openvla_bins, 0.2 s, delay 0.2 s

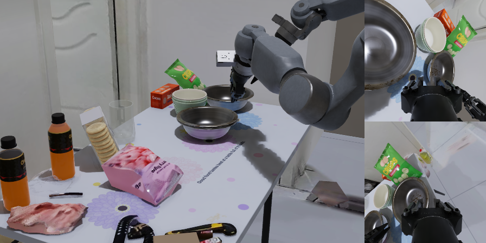R 245 -151 1720, -59 75 30, 68 26 68, 31. L 162 -81 1548, -10 42 90, 0 -91 42, 31. Camera 575, 0 -93 -37

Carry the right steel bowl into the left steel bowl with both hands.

128 128 128 128 128 128 80 128 128 128 128 128 128 80
